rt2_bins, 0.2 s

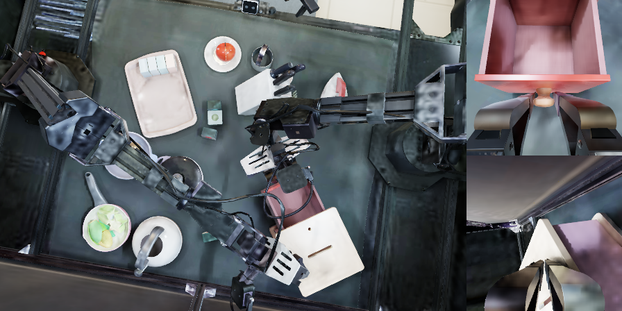R 327 216 123, 37 78 -51, -16 -49 -86, 0. L 128 145 58, 48 33 -82, 57 -82 1, 19. Camera 165 37 785, -9 -2 -100, -17 99 0

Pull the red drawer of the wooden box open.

0 128 128 130 128 128 128 255 128 128 128 128 128 128 221
